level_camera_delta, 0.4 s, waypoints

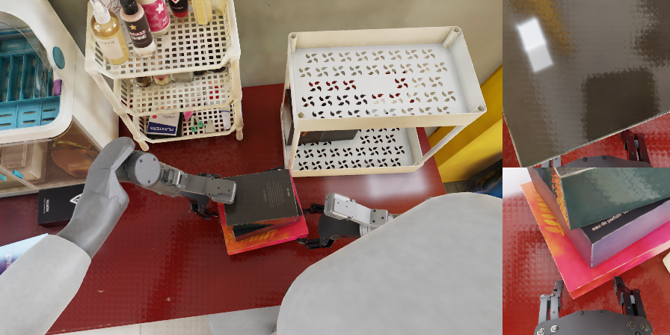R 123 817 186, -79 59 15, 19 0 98, 62. L -81 812 250, 51 86 4, -19 16 -97, 66. Camera 882, 0 93 38, 100 0 0

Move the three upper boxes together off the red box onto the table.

R491484503502499504499 L513491498500502497499
